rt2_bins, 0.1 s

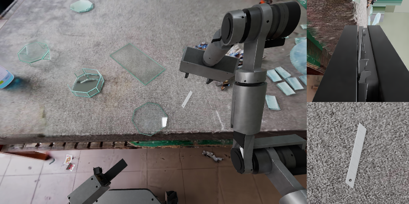R 572 -345 171, 39 -15 -91, -35 -94 0, 72. L 287 -60 27, 66 -75 -10, 7 -7 99, 0. Camera 241 -165 580, 48 -2 -88, -2 -100 1

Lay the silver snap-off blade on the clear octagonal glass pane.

0 131 128 109 129 127 118 0 128 128 128 128 128 128 255
